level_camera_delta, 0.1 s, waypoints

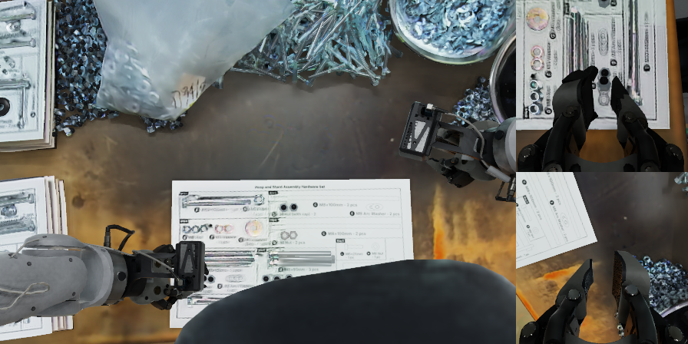R 256 905 189, -40 91 13, 31 0 95, 20. L -95 1019 14, 72 69 0, 1 0 -100, 13. Camera 1047, 0 98 18, 100 0 0

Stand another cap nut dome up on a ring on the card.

R500500500500500501499 L499505500501500500487
